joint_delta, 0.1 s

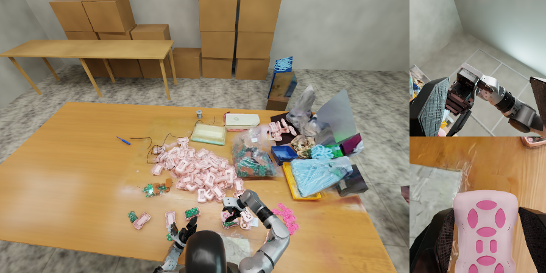R joints -67 -63 58 11 40 18 76, 269 -98 101, -18 67 -72, 98 8 -17, 51. L joints -1 40 -36 -16 -89 -18 -50, 224 52 178, 52 -61 59, -75 0 66, 65. Camera -63 -5 1036, 69 -2 -72, -6 -100 -3

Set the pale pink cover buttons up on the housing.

R503492516481457480482460 L500500500501500500500501
